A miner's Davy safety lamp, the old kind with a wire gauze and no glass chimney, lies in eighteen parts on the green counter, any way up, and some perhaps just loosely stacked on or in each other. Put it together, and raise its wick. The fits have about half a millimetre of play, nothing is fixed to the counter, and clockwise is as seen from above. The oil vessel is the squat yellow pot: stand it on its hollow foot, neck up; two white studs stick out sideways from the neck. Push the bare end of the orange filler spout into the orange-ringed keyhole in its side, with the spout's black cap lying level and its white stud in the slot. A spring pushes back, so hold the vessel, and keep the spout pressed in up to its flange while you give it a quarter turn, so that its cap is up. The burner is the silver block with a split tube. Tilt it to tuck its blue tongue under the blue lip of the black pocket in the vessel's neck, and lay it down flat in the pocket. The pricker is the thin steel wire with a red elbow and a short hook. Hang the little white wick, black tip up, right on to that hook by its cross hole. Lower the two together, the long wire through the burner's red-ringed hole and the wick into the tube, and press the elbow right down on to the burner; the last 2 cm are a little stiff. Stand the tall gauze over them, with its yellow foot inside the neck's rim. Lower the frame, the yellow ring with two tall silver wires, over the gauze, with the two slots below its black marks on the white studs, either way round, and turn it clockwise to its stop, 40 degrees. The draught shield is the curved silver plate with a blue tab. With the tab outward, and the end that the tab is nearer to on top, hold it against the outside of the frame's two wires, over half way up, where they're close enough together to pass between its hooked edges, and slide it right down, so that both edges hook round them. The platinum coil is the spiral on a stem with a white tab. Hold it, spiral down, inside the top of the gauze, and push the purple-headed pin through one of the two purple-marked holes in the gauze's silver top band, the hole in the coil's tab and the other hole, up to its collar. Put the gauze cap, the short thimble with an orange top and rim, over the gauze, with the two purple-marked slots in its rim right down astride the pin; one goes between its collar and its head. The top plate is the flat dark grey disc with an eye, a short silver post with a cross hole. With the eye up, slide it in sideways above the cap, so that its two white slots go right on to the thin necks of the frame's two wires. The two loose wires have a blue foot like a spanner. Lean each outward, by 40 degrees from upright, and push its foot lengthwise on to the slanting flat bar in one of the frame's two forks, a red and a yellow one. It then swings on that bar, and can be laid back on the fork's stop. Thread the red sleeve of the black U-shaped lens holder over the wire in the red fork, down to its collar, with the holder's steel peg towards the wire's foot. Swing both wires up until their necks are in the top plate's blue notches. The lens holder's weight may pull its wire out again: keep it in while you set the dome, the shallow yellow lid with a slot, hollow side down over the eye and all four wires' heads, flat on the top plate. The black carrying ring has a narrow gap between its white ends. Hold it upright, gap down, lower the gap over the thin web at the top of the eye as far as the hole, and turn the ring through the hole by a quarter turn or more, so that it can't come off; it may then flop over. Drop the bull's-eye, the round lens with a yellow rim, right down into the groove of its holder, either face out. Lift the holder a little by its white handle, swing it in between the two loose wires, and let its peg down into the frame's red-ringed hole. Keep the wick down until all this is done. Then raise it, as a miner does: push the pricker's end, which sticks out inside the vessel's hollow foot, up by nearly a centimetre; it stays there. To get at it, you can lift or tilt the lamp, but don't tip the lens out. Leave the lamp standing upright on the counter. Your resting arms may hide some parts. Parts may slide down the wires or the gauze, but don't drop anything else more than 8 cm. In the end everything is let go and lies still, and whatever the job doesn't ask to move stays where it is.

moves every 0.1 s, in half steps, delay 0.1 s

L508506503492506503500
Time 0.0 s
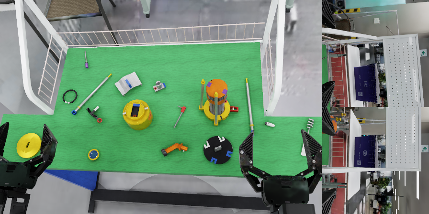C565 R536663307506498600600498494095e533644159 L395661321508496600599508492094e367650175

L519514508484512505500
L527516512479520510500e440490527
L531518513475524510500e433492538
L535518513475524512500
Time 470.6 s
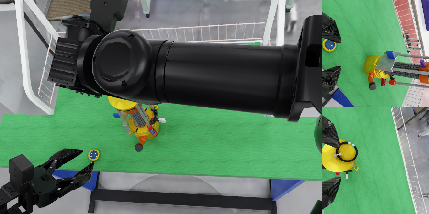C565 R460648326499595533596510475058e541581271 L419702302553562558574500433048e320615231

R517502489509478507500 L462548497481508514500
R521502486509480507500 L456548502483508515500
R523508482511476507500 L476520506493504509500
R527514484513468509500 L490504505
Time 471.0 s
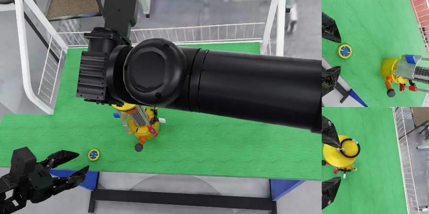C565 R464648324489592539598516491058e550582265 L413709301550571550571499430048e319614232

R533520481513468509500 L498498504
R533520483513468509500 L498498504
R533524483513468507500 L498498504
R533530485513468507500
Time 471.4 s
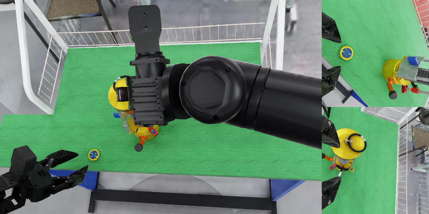C565 R470652322473586544596522517058e562587254 L413709302550571550571499430048e319614232

R533538485513468509500e542536444
R535542487513468509500e538536445
R531544487513468509500
R531546489513470507500
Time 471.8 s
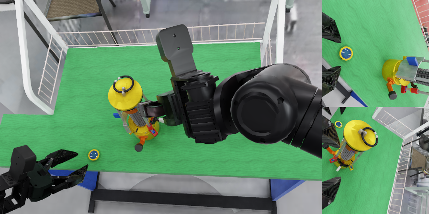C565 R477660320457578545587524543058e569592243 L413709302550571550571499430048e319614232

R531556487511470509500
R531562485511468509500
R535566483511470509500
R533566483513472511500
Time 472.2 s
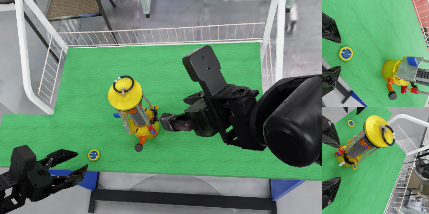C565 R483672318439569540570523568058e574598232 L413709302550571550571499430048e319614232

R532568477513472511500
R532566473513472511500
R534562469515472509500
R535560467515474509500
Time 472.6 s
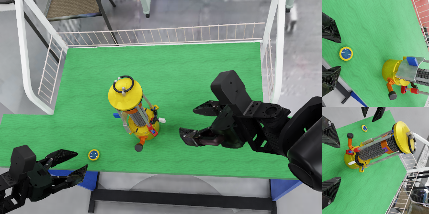C565 R489684312426559532551518584058e575602227 L413709302550571550571499430048e319614232

R524538480506486505500
R524530480506488503500
R520522476514482505500
R526534472510484505500
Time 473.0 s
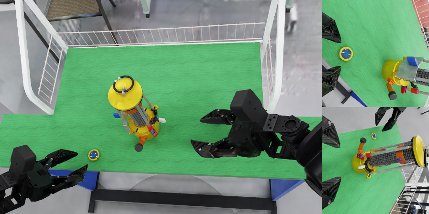C565 R493689308420553527540512591058e575605225 L413709302550571550571499430048e319614232

R517522485504492504500
R513514489504494502500
R509510485506492501500
R513514483506492501500e499514490
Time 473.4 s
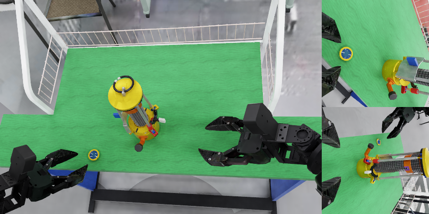C565 R496692304418551525534509594058e575607225 L413709302550571550571499430048e319614232

R511510485504492502500e499514492
R511506493504496502500
R510504495506496501500
R509508489504494502500
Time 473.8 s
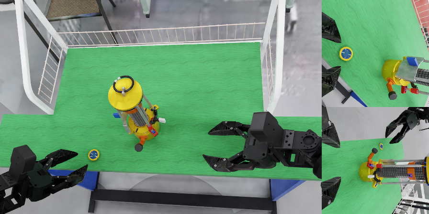C565 R497693302416549523529506595058e575609224 L413709302550571550571499430048e319614232

R509508491504494500500
R506506496
hold
hold
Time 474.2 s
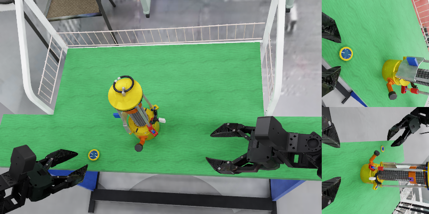C565 R498694302416549522527504596058e575609224 L413709302550571550571499430048e320616232

hold
L507510507498500502500
L513520515496500504500
L518518519496500504500
L511512515496500504500
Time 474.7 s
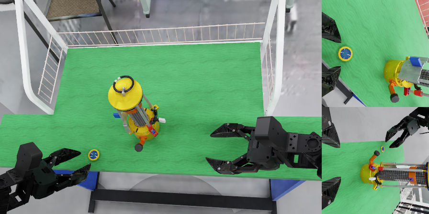C565 R498694301415549522527504596058e575609224 L414712304548573548571499430048e321620233

L509508511
L509508509
L509512507
L509512507
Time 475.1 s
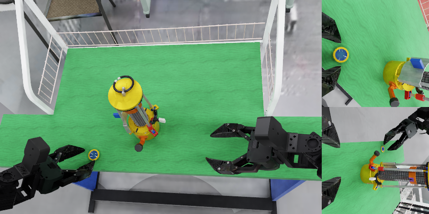C565 R498694301415549522527504596058e575609224 L416714306547574548571500430048e323625233

L508512505
L506508503
L504506500
hold
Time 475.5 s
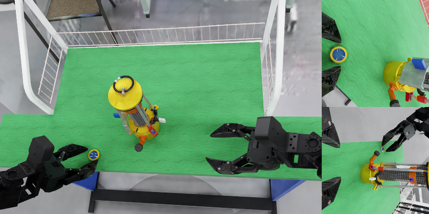C565 R498694301415549522527504596058e575609224 L417715307547574548571500430048e324627234

hold
hold
hold
L500500500500500500460
L500500500500500500460
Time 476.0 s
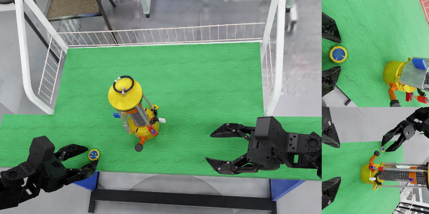C565 R498694301415549522527504596058e575609224 L417716307547574548571500430041e325627234

L500500500500500500460
L500500500500500500468
L500500500500500500468
L500500500500500500468
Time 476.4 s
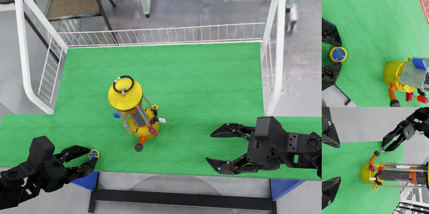C565 R498694301415549522527504596058e575609224 L417715307547574547571499430033e324626234

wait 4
L500484500
L500468500
L502454504
L502450502
L502468502
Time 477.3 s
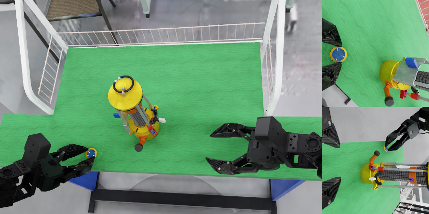C565 R498694301415549522527504596058e575609224 L417708307547575547571499430033e323624234

L502488502
hold
hold
R486510497496500502486 L528488502495496490490
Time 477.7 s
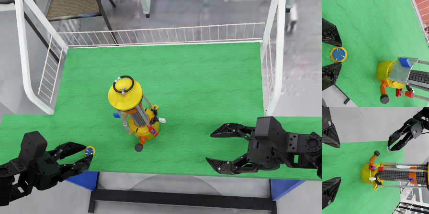C565 R498694301415549522527505596057e574610225 L418707307548574547572498430033e323624235

R471518494494498504486 L556476501491492483490
R478514496496498504489 L541480507495496488490
R496506500498500502495 L539478505493496489490
L554470499488490481490
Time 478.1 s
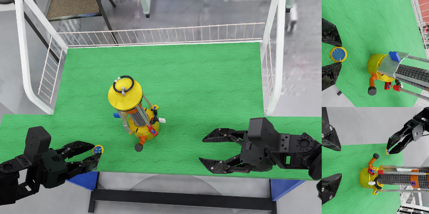C565 R494697301414547520526507596045e574612227 L426703307553573544573488433033e325628236

L556468501490490481490
L554468498488490481490
L560464497486488477490
L544472498489490483490
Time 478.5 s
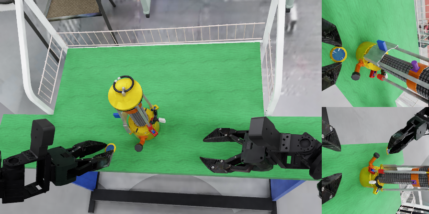C565 R495697301414547520526508596045e574612227 L440696305561568542575468442033e330635237

L544474498487488483490
L554468496484484477490
L536478497491490485490
L532484495489490485490
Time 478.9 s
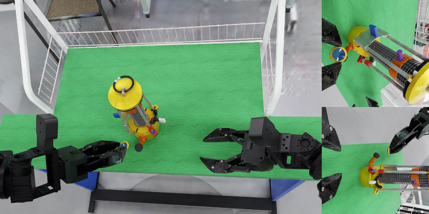C565 R495697301414547520526508596045e574612227 L448692305565564541575456451033e333640237

L544478494482486477490
L549478492480484474490
L546484496480482474490e534544475
L546488496480484474490e538546471
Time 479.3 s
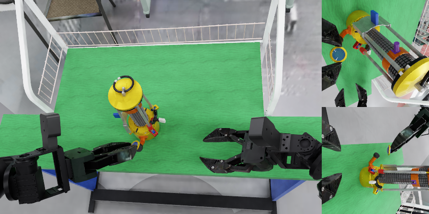C565 R495697301414547520526508596045e574612227 L458687303571557540570437466033e338646235

L544492496478484474490
L542498500478482474490
L540504501480484474490
L542510497480486472490
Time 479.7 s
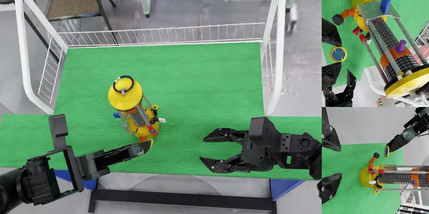C565 R495697301414547520526508596045e574612227 L467685303577548541558420484033e346655229

L540516499478486472490
L542520499478486472490
L540524501478486474490
L542528499478488474490
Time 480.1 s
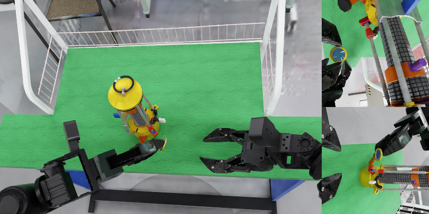C565 R495697301414547520526508596045e574612227 L476688304582538542541409502033e355661224

L542530500478488472490
L540534499480488474490
L532534495482490479490
L526530494485494483490
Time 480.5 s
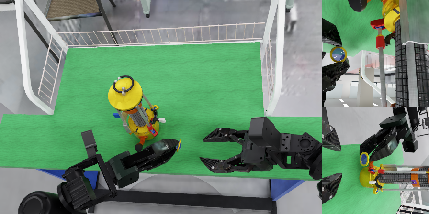C565 R495697301414547520526508596045e574612227 L485693303585527544522404518033e363665220

L520524496489496487490
L516520497491496489490
L516516497493496491490
L514516495493498493490
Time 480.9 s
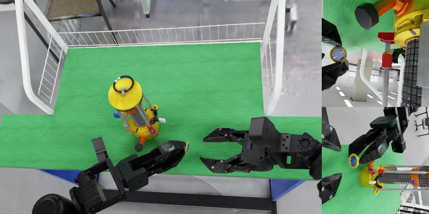C565 R495697301414547520526508596045e574612227 L489696303586522545512404525033e368667219

L510512495495498492490
L510512497496498494490
L512512495494498495490
L510508497496498494490
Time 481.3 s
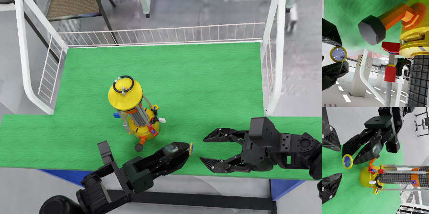C565 R495697301414547520526508596045e574612227 L491698303587519546507404528033e370668218

L504506498
L500504498
hold
hold
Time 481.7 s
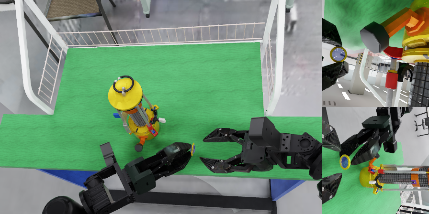C565 R494697301414547519526507596045e574612227 L491698303587519546506404528033e371668218

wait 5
R496500500502498498500
R492500501504498496500
R488500503503496494500
R488498505503496494500
R489498507504496496500
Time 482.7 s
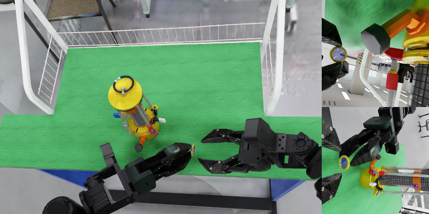C565 R493697301415550518524505597045e573612227 L491698303587519546506404528033e371668218

R487500507
R487502507
R489504507
R492504505
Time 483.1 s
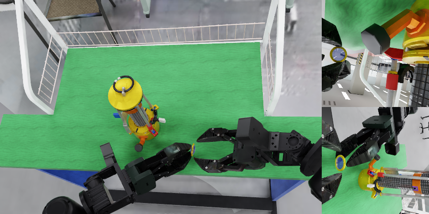C565 R490698301415550518523504597045e573612229 L491699303587519546506404528033e371668218

R498502504
hold
hold
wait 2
R500500502500500498460
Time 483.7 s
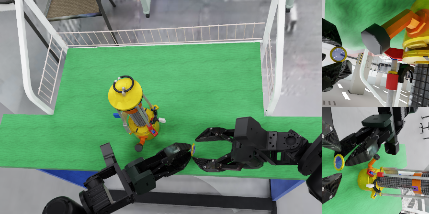C565 R490698302415550518523504597045e573612229 L491699303587519546506404528033e371668218

R498500502500500498460
R496498502502500500465
R496496502502500500468
R498496502502500500468
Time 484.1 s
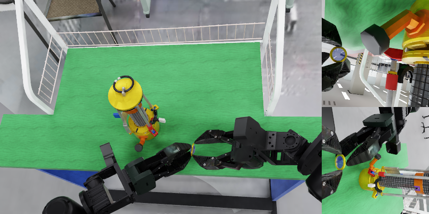C565 R490699302416552518523504597033e573612229 L491699303587519546506404528033e371668218

R498498500500498500468
hold
R498496500
R498496500
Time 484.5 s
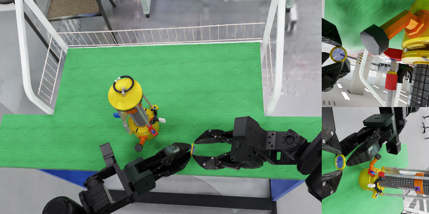C565 R490699302416552517523504597033e573612229 L491699303587519546506404528033e371668218

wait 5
L500500498500500500514
L500502498500500500509
L500502500500500500507
hold
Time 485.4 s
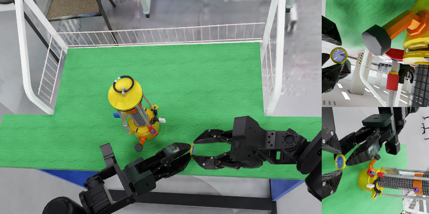C565 R490698302416551517522504597033e573612229 L491699302587519546506404528040e371668218

hold
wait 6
L485494493
L469488485
L458488477502502504500
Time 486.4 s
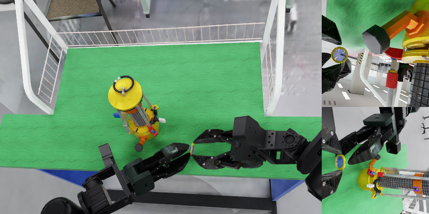C565 R490698302416552517522504597033e573612230 L487698301587519546507404528040e367666216

L458488475507502507500
R483496517494498504490 L473490486517504515500
R469490537489496509490 L489496493526508522500
R460480553489494507490 L498494498526510522500
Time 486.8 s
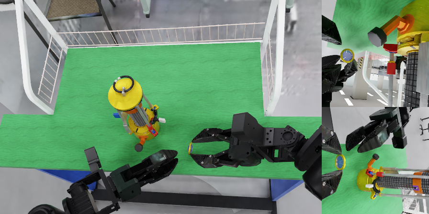C565 R486697305414549513520509597033e571613234 L482697298586523546517403516040e361664215

R465478557488496503490 L496492498522508520500
R470478549490498503490 L498494498517506515500
R472474547492502499490 L498494496517508513500
R470470551492506497490 L496494496519510516500
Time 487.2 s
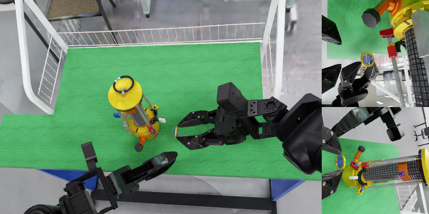C565 R479693316413549508520519596033e566614244 L481696298585528544532405499040e358663217

R470464547496504498490 L496494498517508515500
R467474539496508494490 L498492496517506515500
R467482539495514492490 L496496496517506515500
R460480531498510494490 L498492496515506511500
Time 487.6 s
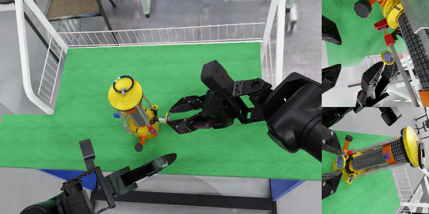C565 R472688324416553512527521594033e563612249 L480695298584531544541410485040e356662220

R470486523500506494490 L496496496511506509500
R485490511e496506504 L494494495517508515500
R496494504e500508496 L490492497526510522500
L492488495528512524500
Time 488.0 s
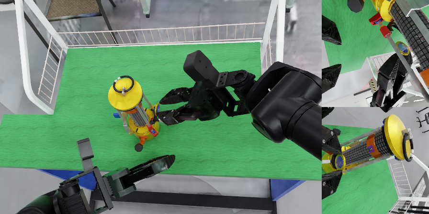C565 R469686327417554514529521593033e562612251 L479695297583535544550418472040e353660222

L491488493528512522500
L491488493526510520500
L491488493524510520500
L494490495517508515500
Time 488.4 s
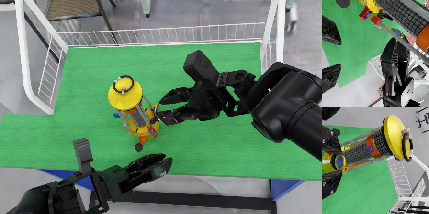C565 R469686327417554514529521593033e562612251 L476692296580540545559435452040e350658225

L494490495517506513500
L491492493519508516500
L494490495517508515500
L496492498509504507500e498500498
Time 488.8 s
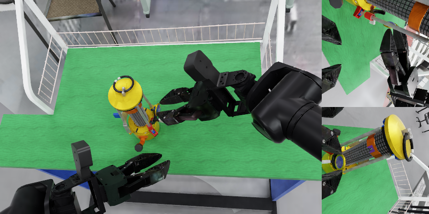C565 R469686327417554514529521593033e562612251 L475691296578542547563448443040e348657227

L500498496e503502494
hold
hold
hold
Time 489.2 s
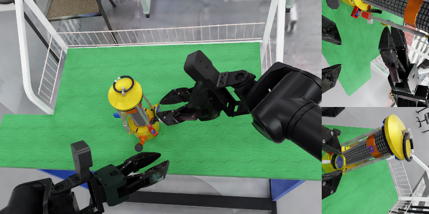C565 R469686327417554514529521593033e562613251 L474691296578542547563448442040e348656227

R492504499498500500490
R488508499496498500490
R484508499
R488508503496498500490
R488508501
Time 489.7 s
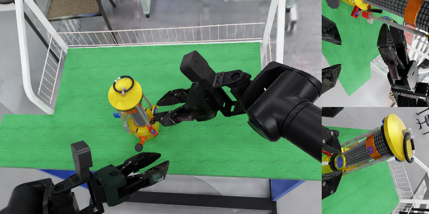C565 R467688326417555511528523593033e561613252 L475691296578542546563448442040e348656227

R488508501498496500490
R492506501
R496504502
hold
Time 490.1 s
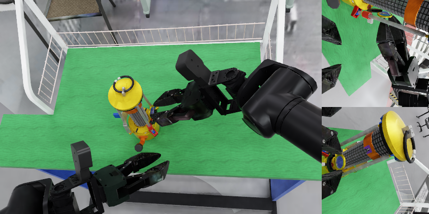C565 R465688326417555509526524594033e559614254 L475691295578542546563448442040e348656227

hold
hold
R500506498498500500490
R500510496
R500512496498500498490
